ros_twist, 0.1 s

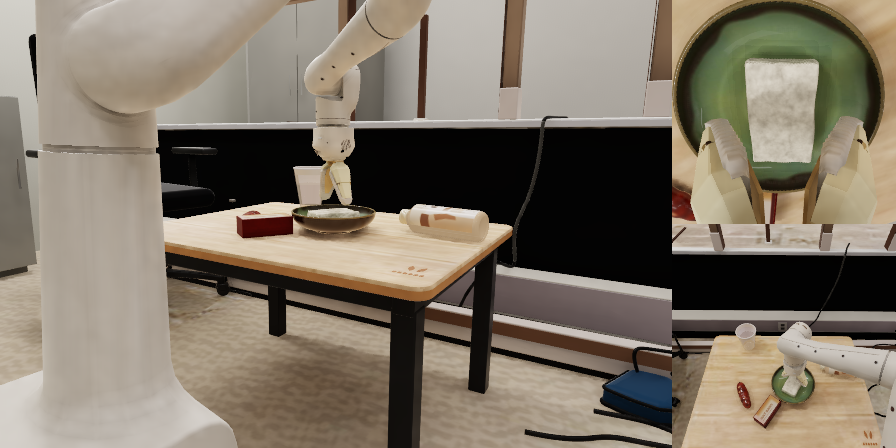R 537 -60 79, 0 0 -100, -50 -87 0, 88. Camera -415 -649 225, 84 51 -18, 52 -85 0

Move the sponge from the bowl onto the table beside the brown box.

twist: {linear: {x: 0.000, y: 0.000, z: 0.000}, angular: {x: 0.00, y: 0.00, z: 0.00}}
gripper: {position: 0.088}
